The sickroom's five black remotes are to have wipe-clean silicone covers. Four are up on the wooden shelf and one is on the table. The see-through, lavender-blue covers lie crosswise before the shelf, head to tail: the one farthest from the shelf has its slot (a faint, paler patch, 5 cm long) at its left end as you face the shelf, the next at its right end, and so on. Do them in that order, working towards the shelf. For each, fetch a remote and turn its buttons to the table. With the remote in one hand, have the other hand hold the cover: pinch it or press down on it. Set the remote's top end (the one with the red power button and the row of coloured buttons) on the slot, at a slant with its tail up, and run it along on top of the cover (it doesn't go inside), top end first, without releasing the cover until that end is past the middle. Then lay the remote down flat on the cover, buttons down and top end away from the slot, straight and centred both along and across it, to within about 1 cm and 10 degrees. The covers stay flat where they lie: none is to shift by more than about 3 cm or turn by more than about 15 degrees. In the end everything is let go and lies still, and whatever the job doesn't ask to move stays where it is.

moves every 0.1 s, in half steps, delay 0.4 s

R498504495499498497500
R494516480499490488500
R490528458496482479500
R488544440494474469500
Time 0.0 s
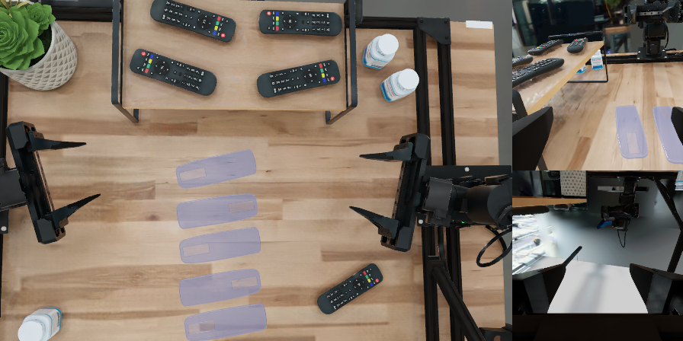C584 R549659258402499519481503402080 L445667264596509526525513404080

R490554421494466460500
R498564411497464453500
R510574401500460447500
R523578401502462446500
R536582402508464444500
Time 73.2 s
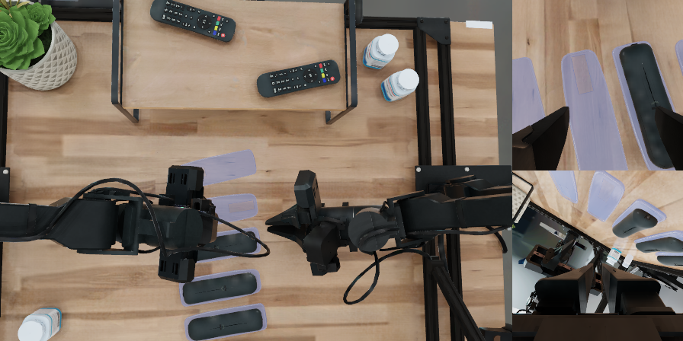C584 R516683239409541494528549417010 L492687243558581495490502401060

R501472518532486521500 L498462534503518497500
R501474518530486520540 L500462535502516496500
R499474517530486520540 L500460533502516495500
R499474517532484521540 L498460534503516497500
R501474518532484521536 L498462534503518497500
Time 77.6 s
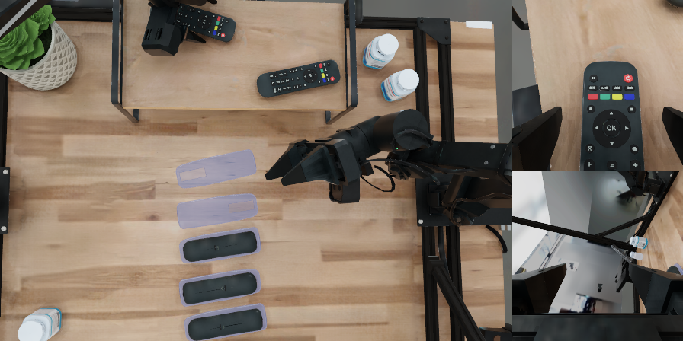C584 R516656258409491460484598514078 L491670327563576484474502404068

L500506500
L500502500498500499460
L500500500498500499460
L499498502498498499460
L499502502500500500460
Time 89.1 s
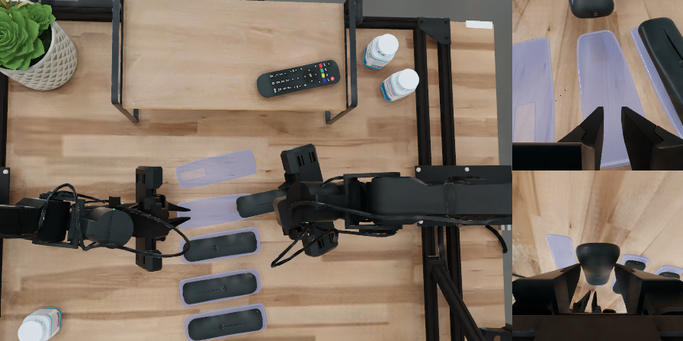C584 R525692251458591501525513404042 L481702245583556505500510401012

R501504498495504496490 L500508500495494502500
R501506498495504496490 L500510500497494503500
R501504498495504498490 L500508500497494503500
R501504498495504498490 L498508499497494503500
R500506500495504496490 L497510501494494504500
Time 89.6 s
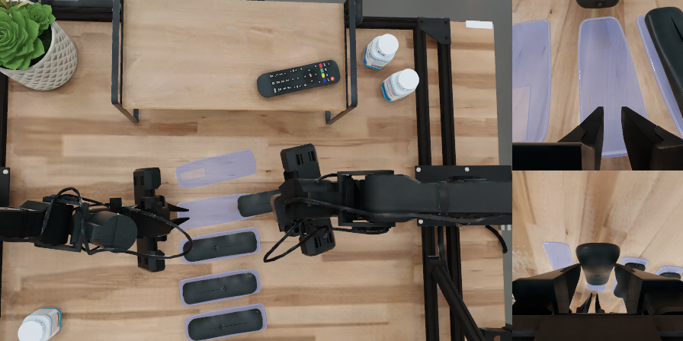C584 R526694250463593499521507402042 L481705245580559508506505400012

R500506500495504496490 L500510500495496502500
R501504498495504496490 L500510500497496503500
R501504498497504497490 L498510499497496503500
R501506498497504497490 L500508500497494501500
R501506498495502498490 L497510501497496503500
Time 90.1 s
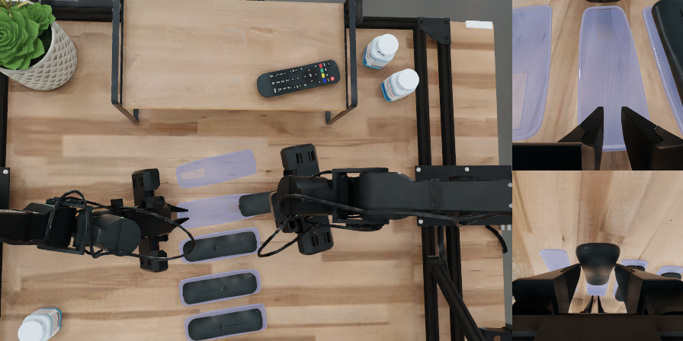C584 R526695250465594496518503402042 L480707245578562510510502401012

R500504500 L498508499
L498506499
L497506501
L498506499
L497506501
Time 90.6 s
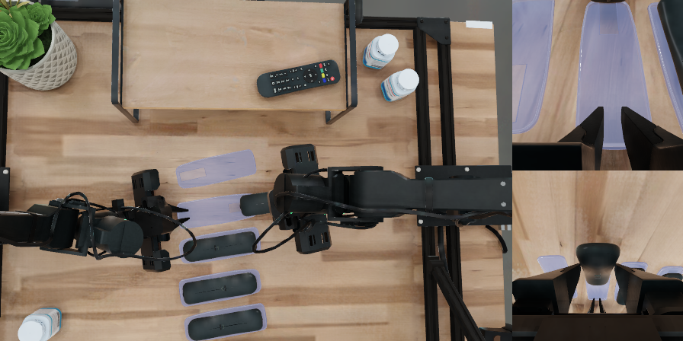C584 R526697250468595494515499401042 L480708245577562511514500401012

L497504501
L498506499
L498506499
L497504501
L497506501
L497506501
L496506500
L498504499
L497506501
L498504499
L496506500
L497506501
L498504499
L497506501
R500506500 L497506501
R500514500 L497504501
R498516499 L496506498
R498516499 L497506501
R495514498 L496506500
R493512497 L497506501
R486504498501500498490 L496506500
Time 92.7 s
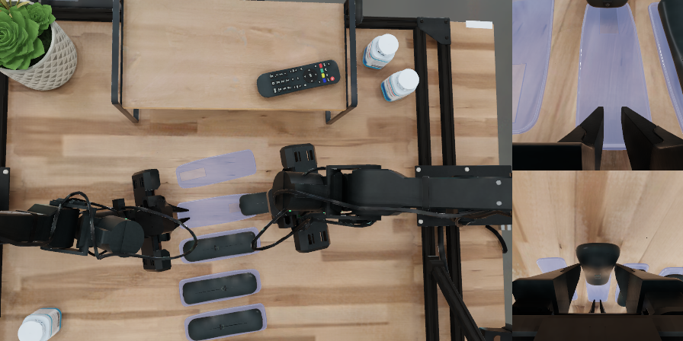C584 R526699250468595494515499401042 L480709245577562511514500401012

R481502498 L497506501
R477502496500500496490 L498506499
R476500496 L496506498
R474498495500500496490 L496506500
R472500498502500495490 L497504501
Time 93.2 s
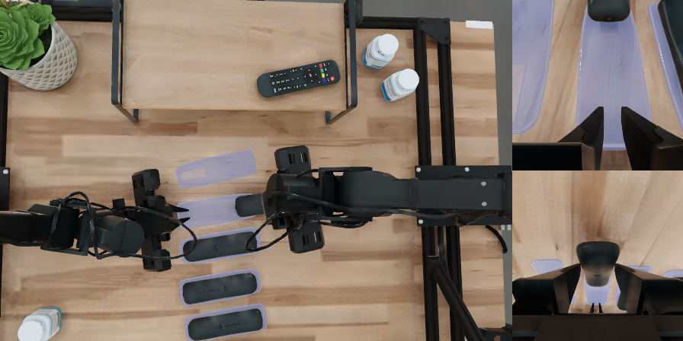C584 R524701250469595494516499401042 L480709245577562511514500401012

R471500496 L497504501
R473500497502500496490 L496506500
R473500497500500496490 L496506500
R473500497501500494490 L498506499
R472500494 L497506501
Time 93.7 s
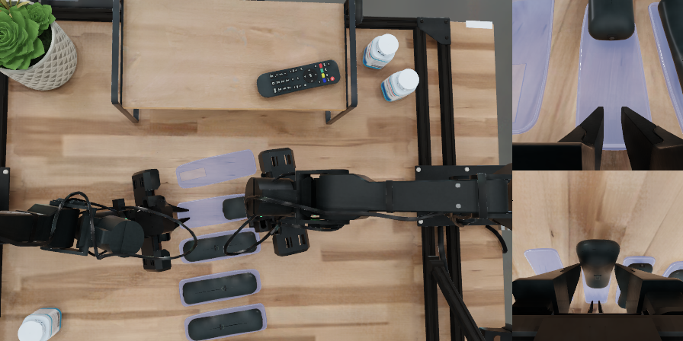C584 R517701248472596494516498401042 L480709245577562511514500401012

R473500497502502496490 L496506498
R474502495499500502490 L493500501
R473504497499500508490 L489496500
R472506494498500510490 L487494499
R473506497499500508490 L489492500
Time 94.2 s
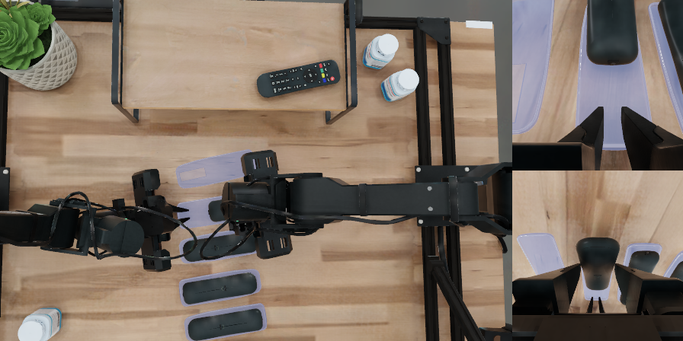C584 R510702247476597494516498401042 L480709245577562511514500401012

R474508495497500516490 L490484498
R476514496496500524490 L486480498
R479520497495500531490 L481480498
R481518498495500531490 L482478496
R487516499496500524490 L484476497
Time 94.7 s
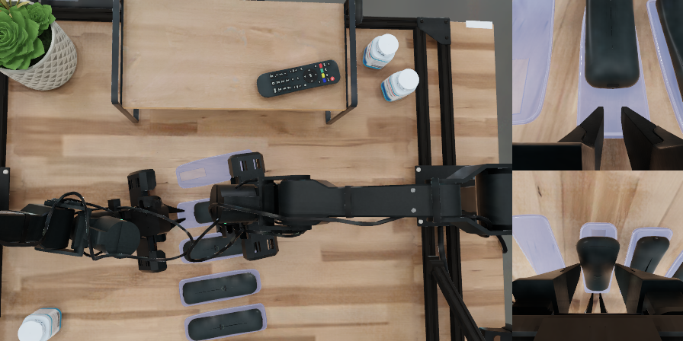C584 R504703247469595494516499401042 L478707245576564510513500401012

R490510498497500516490 L484476497
R494510499500500511490 L489486500
R496512500499502508490 L496498500
R500508500498502504516
R500502500499500502516
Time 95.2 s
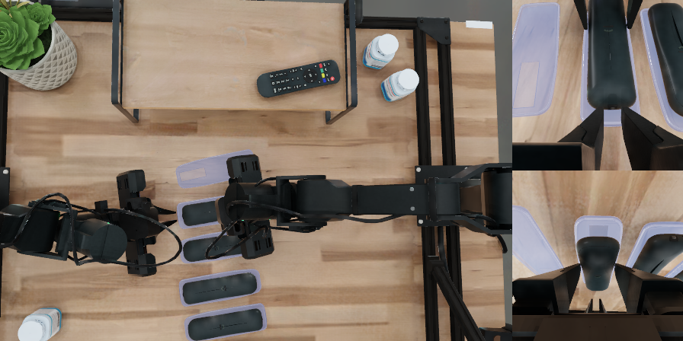C584 R499707246449585490517499401042 L474701244576564510513500401012

R501500498500498500515
hold
hold
hold
hold
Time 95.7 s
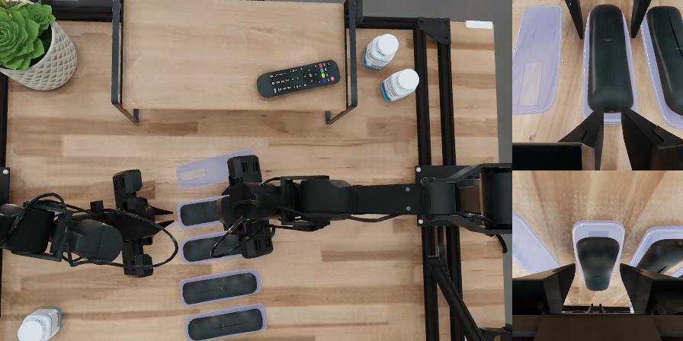C584 R498709246445583490516498401056 L473700244576564510513500401012

R503480503 L501482503495498498500
R506462507 L501462503491498496500
R511452514504496502500 L505454502480496491500
R516452518506494501500 L507454503470496489500
R519460522506492501500 L509460504463494485500
R520464524504492500500 L510466507463494485500
R522468523504492500500 L510470507463494485500
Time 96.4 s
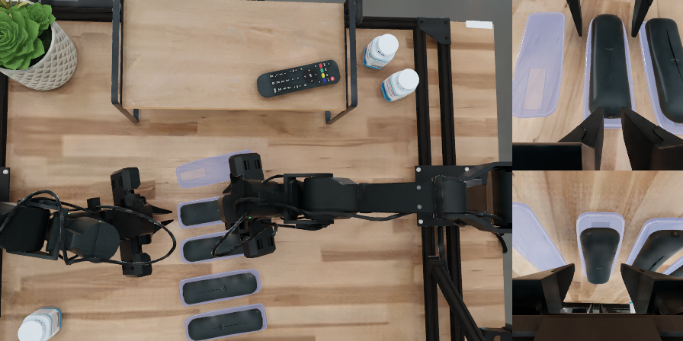C584 R499704247445583490517499401058 L474696244578563509515495401012

R522468523505492502500 L508470506463496485500
R522470523505494502500 L509468504465496484500
R520470524506494501500 L508470506465494484500
R521468522504492500509 L508470506463494485500
R521468522504492500509 L507472508463494485500
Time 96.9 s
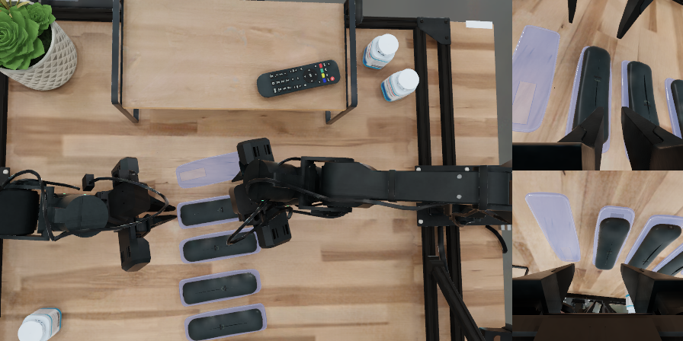C584 R505693253445583490524504403058 L476687246585552495519460411012

R521468522505492502506 L508470506463496485500
R521468522505492502500 L508468506463496485500
R522468523504492500500 L507472508463494485500
R520466524506492501500 L507472508463494485500
R520468524506494501500 L507472508463494485540
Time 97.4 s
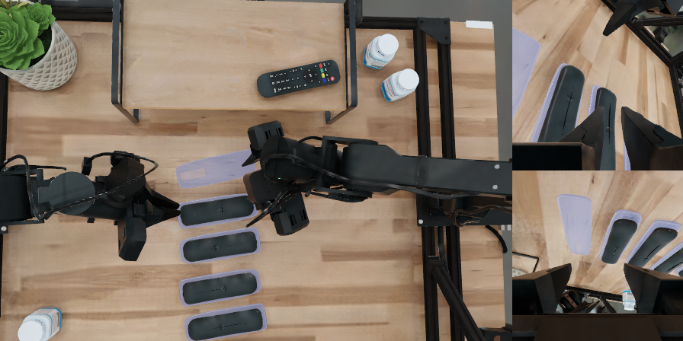C584 R509686258445583490529508405066 L479680247591539487518434427012

R521470522506494501500 L508472506463496485540
R521468522504494502500 L508472506463496485540
R521468522504492502500 L507472508465496486536
R520468524506492501500 L507472508465494486524
R520468524506492501500 L507470508463494485511
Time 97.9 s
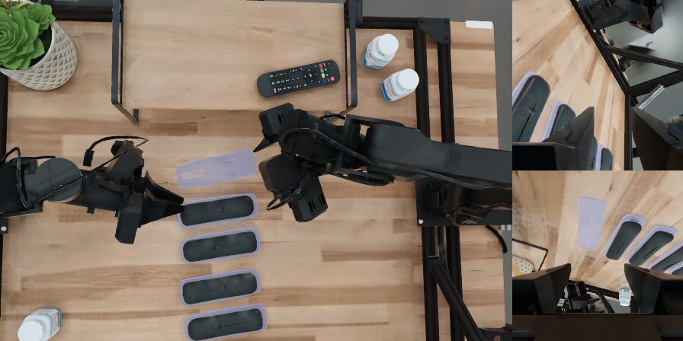C584 R514678264445583491535513407067 L481673249596522483512412454033

R521468522506492501500 L506472505463494485500
R521470521504492500500 L507472508463494485500
R521468522506492501500 L507474508463494485500
R520466524505492502500 L507472508461496485500
R521468522505492502500 L507470510461494485500
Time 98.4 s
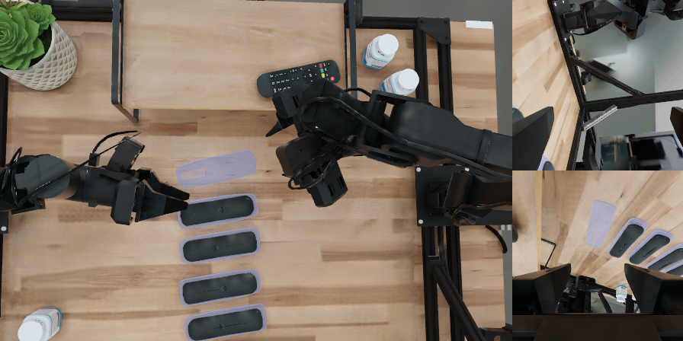C584 R520670270445583491542518411067 L484665251599502486501401488079

R521468522504492500500 L507470508463494485500
R521468522504494500500 L509470509465494486500
R520468520504494500500 L509472509465496486500
R515476516504494502500 L506478507472496489500
R511482514504494502500 L505484504477496492500
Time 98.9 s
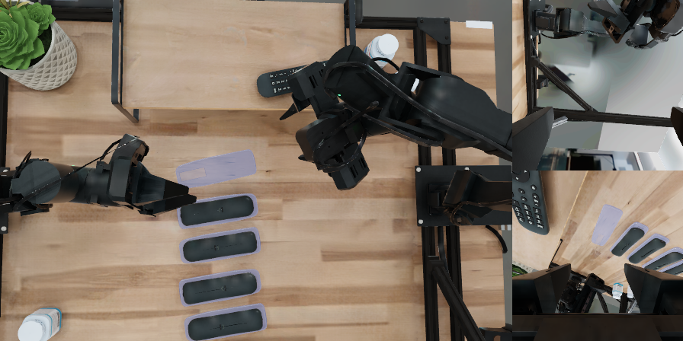C584 R525661276445583491548522415067 L486659253599487495488403521079

R508488510 L503490503485498495500
R507488508 L504492502487500494500
R505496504 L501494503493500497500
L500496500
hold
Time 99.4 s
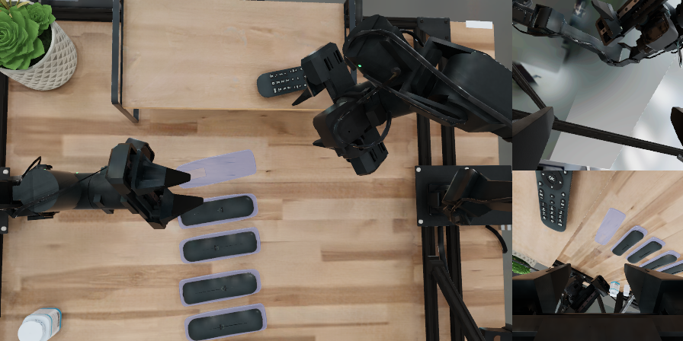C584 R529656280445583491551525418067 L488654255598479503479411540079

hold
hold
R503512528494510495500
R517544593476538480500
R539570643460558471500
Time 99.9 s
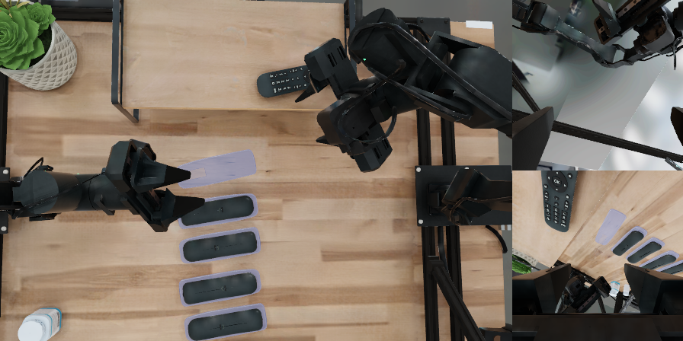C584 R529655281445583491551525418067 L488653255597477504477413544079

R543564623462552476500
R523530556483526490500
R504508511496506498500
hold
hold
hold
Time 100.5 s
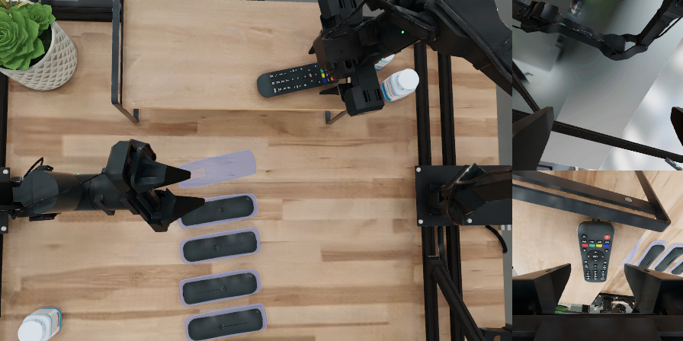C584 R536667304455589488523499403067 L488653255597477504477413544079

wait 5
R500508500
R498516499
R496522498
R495520498
R496520500
R496520500
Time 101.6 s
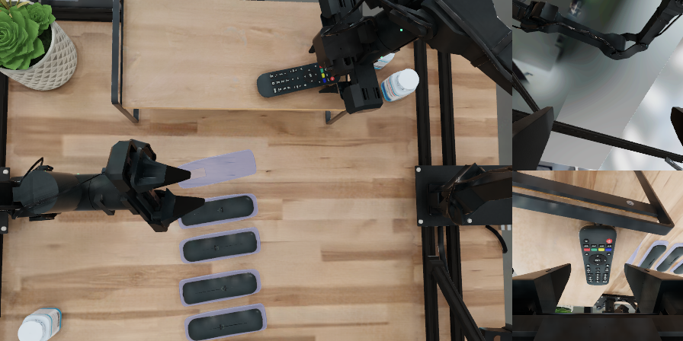C584 R535668304455588488523499403067 L488653255597477504477413544079

R498518499
R498512499
R500506500
hold
R500502500500500500460
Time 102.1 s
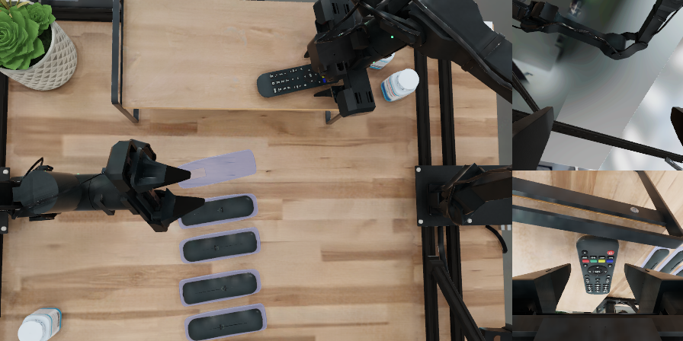C584 R534673304455588488523499403067 L488653255597477504477413544079

R500500500500500500460
R500500500500500500460
R499500502500500500460
R500500500500500500460
R500500500500500500460
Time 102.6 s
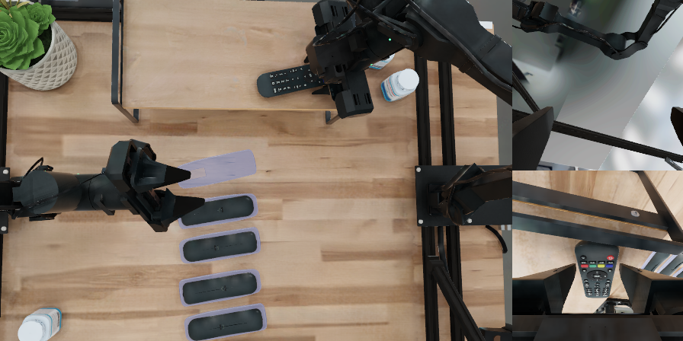C584 R534674303455588488523499403042 L488653255597477504477413544079

R502488501
R504476502
R506462501
R508454501
R506456501
